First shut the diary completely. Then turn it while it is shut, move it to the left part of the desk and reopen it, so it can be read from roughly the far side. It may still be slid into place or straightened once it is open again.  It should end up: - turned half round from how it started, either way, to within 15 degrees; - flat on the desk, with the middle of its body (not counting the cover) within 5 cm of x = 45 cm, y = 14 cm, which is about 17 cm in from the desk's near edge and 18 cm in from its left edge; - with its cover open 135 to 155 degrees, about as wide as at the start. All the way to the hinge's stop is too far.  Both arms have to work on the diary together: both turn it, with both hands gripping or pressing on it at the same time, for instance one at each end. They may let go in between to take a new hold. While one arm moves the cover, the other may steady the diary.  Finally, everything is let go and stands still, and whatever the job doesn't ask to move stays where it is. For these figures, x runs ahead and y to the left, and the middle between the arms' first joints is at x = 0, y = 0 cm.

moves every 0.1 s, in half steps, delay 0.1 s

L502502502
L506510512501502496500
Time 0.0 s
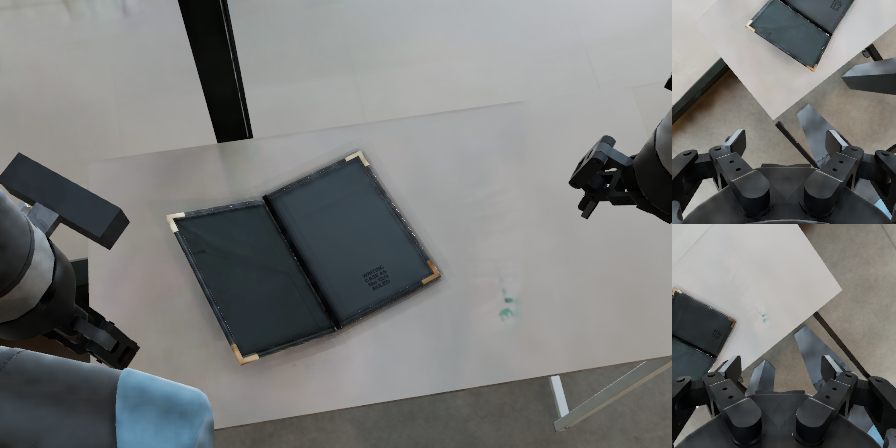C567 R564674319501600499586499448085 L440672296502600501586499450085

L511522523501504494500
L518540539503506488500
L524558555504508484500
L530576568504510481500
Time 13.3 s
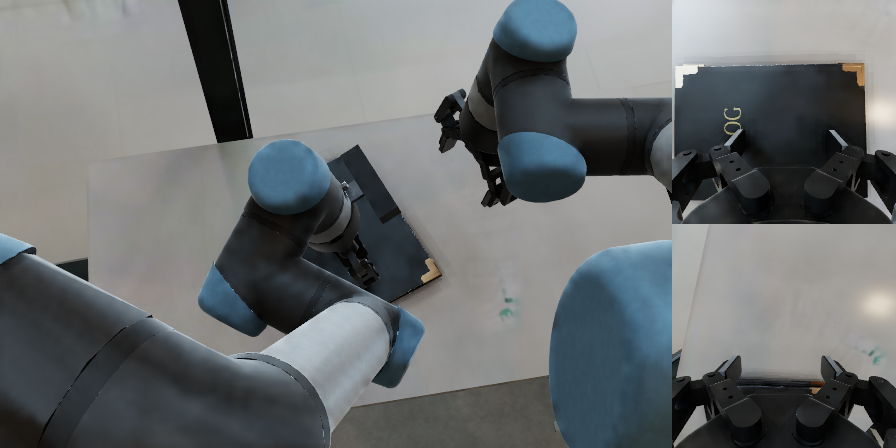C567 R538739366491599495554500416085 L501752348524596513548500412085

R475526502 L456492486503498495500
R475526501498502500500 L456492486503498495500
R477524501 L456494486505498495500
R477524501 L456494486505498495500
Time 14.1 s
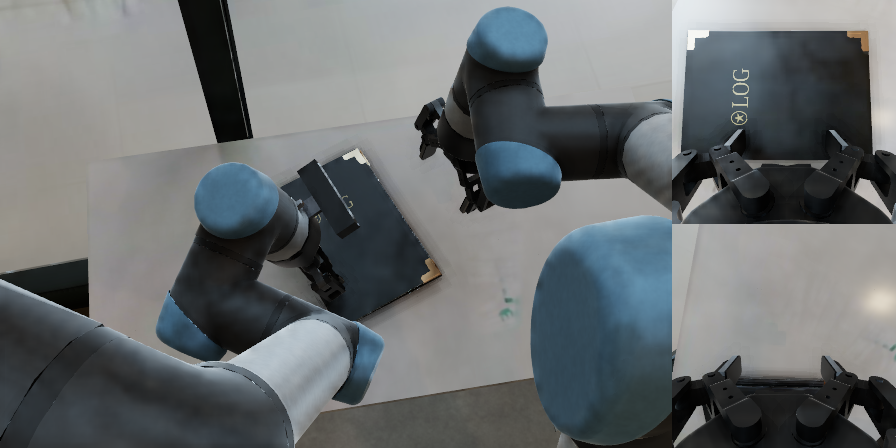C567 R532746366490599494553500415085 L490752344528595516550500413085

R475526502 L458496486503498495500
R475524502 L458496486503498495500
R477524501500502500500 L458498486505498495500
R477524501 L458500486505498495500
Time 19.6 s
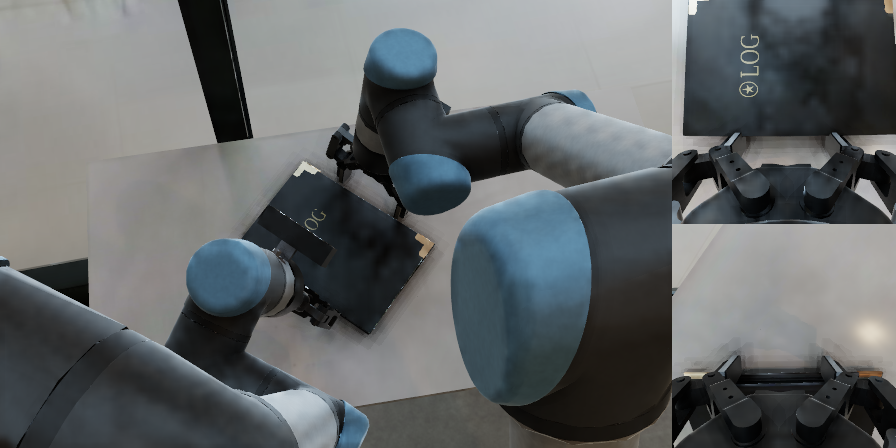C567 R508758367493599491582500443085 L484757334518595526582500443085

R450504505498458500500 L507492477498458502500
R450504503498458500500 L507494477498460502500
R451504501498458500500 L507494479498460502500
R449504501500458500500 L507494479498460502500
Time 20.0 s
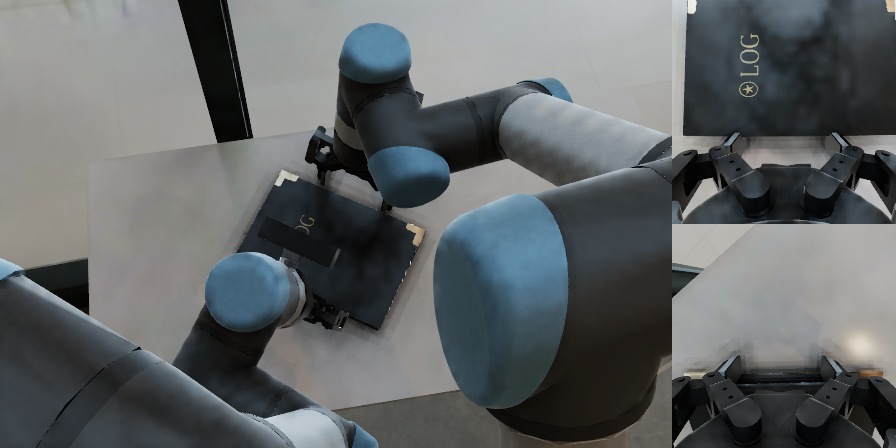C567 R501758368495599489591500460085 L485757330512595528592500460085

R451504499500460500500 L506494481498460502500
R449504497500460500500 L508494483498460502500
R449504497498460500500 L508494483498460500500
R452504495498460500500 L507494485498460500500
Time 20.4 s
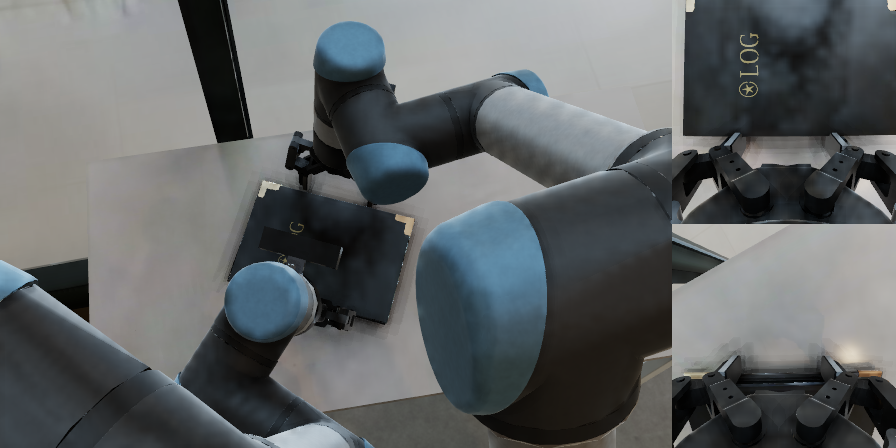C567 R496758368497599489597500475085 L485757328507596528597500476085

R450504493498460500500 L507496485498460500500
R450504493498460500500 L509496488498460500500
R451504491498460500500 L509496490498462500500
R451506489498460500500 L509496490498462500500
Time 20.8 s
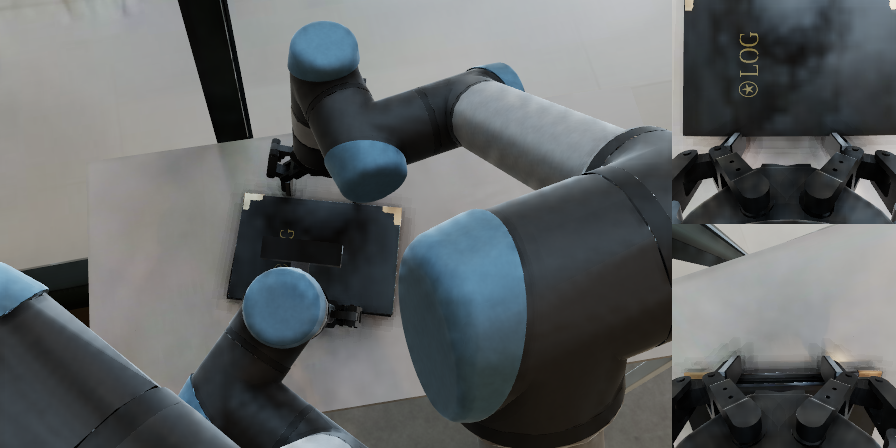C567 R490758367499599488600500491085 L486757326502596527600500492085

R451506489500460500500 L508494492496462499500
R453506489500462500500 L508494494498462500500
R454504487500462500500 L507494495496462499500
R454504487498462500500 L507494497498462500500
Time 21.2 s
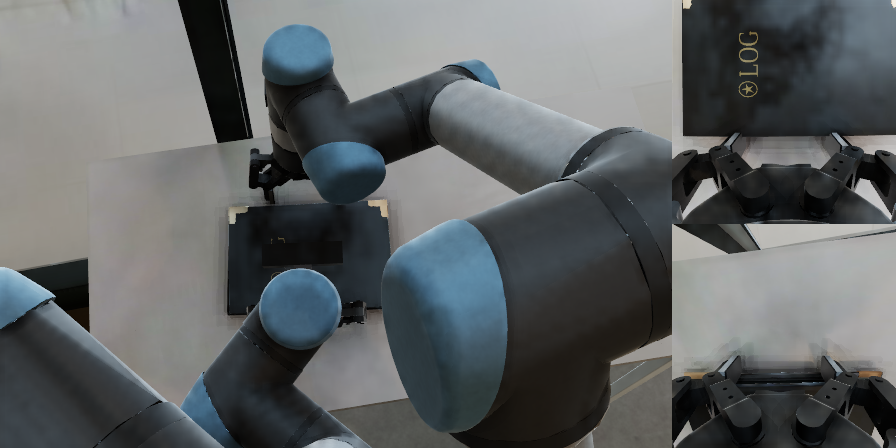C567 R484758366501599489600500507085 L487757325498597525600500508085

R454504485498462500500 L509494498498464500500
R455506483498462500500 L508494500498462500500
R455506483498462500500 L508494500498462500500
R457506482498464500500 L506494501498464500500
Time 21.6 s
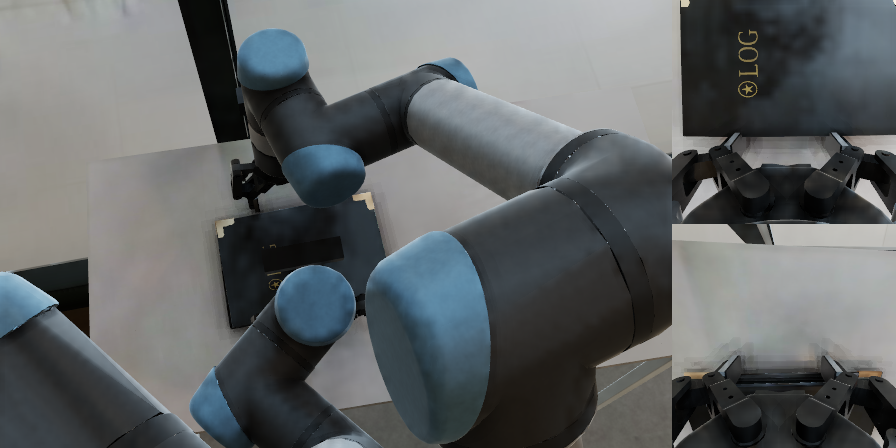C567 R479758365502599489597500523085 L488757324494597523597500523085

R457506482498462498500 L506494501498462500500
R455506480500462498500 L505494503498462500500
R457506480500462498500 L505494503498464498500
R458506478500462500500 L505494505498462498500
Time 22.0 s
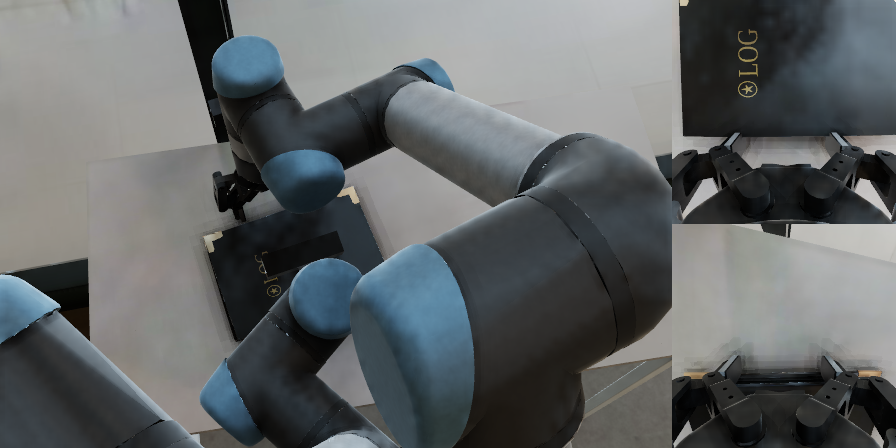C567 R474758363504599489593500537085 L489757324491598520593501537085

R458506476498462500500 L505494507498462498500
R460506477498464500500 L505494507498464498500
R465504490498472498500 L509494496500472500500
R468502505498480498500 L513492487500482500500
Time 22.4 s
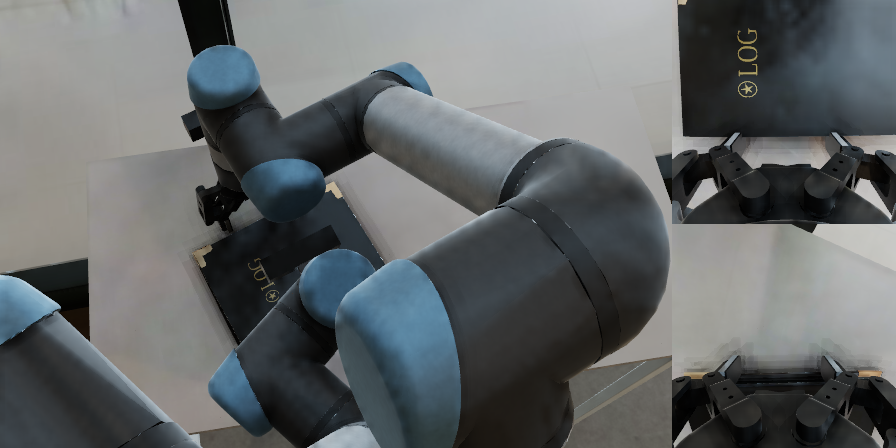C567 R469758361505599490587500549085 L490757324489598518587500549085

R482490516498488498500 L509486479500488500500
R492478527500494500500 L504478474
R504470530500502500500 L492476472500502500500
R514468530500510500500 L482474471500510500500
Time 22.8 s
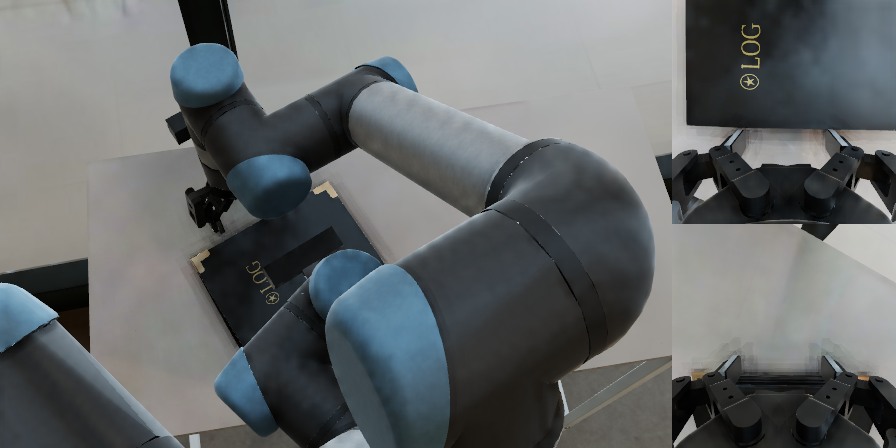C567 R466756362506599490584500555085 L491755322488598517584500555085

R517472526500512500500 L481480477500512500500
R524478522500524500500 L473484482500522500500
R531484517500532500500 L468488487500532500500
R538486515500542500500 L461492491498540500500
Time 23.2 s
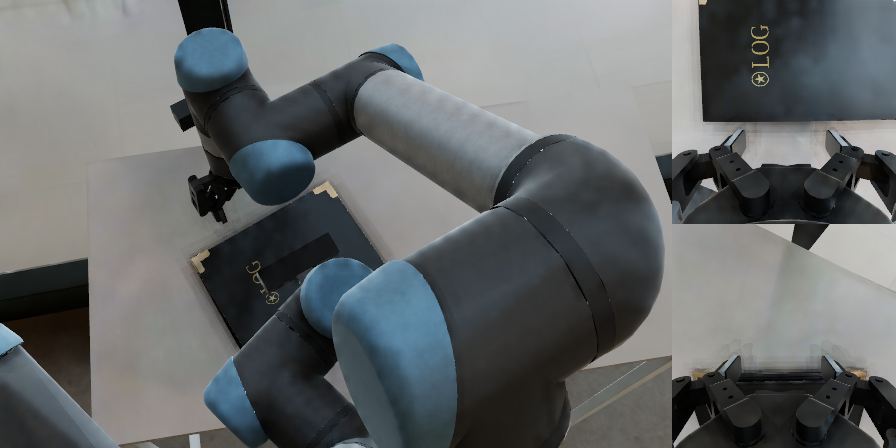C567 R468753364506599489587500549085 L489753320489598518587500549085

R545490510500548500500 L457494492498546498500
R547492509500552500500 L454496494498550498500
R550494507500552500500 L454496496498552498500
R550496507500554500500 L454498496498552500500
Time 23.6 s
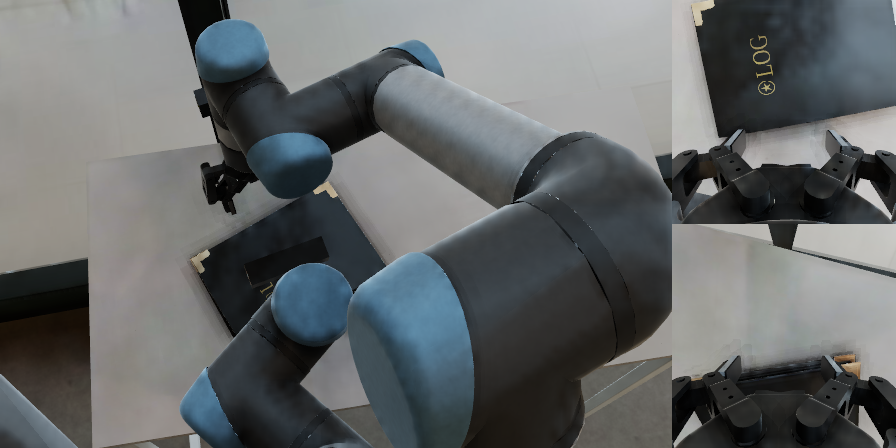C567 R473753364504599488595500531085 L484752319494598519595500531085

R550496507502554500500 L452498495498552500500
R550498507502554500500 L452498495496552499500
R550498507502554500500 L452498495496552499500
R550498505500554500500 L451500497496552499500
